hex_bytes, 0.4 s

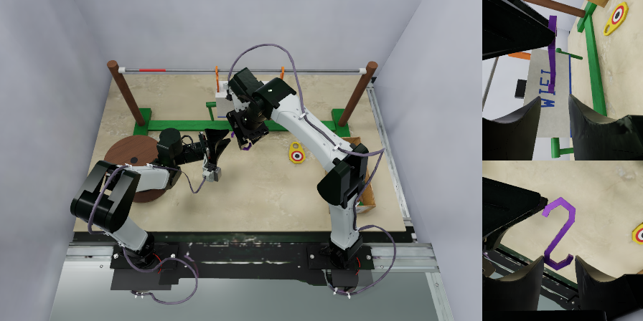R 20 756 474, -29 93 21, 85 15 50, 38. L -39 783 509, 96 6 28, 1 97 -23, 36. Camera 957, 1 88 48, 100 -1 0

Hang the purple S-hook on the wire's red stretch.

800802807800800800FFF8137D89227C47FB80F95D
